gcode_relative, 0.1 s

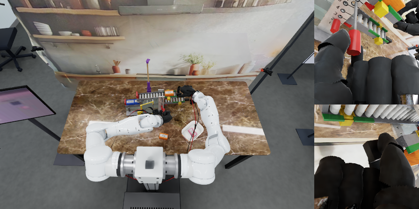R 596 -178 190, -7 87 -48, -100 -8 0, 10, tips 17 -133 202, 20 -152 185, -24 -127 100, -12 -128 91, 9 -120 81. L 451 -69 164, 85 20 -49, 8 -97 -24, 15, tips -17 130 201, -10 147 189, -28 125 101, -16 123 93, 2 118 87. Camera -164 -33 1264, 53 1 -85, 3 -100 0

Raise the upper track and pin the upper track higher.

T1 G91 G1 X0.0 Y0.0 Z0.0 A0.0 B0.0 C0.0 S0.0
T2 G91 G1 X-0.5 Y0.0 Z-0.1 A0.0 B0.0 C0.0 S0.0
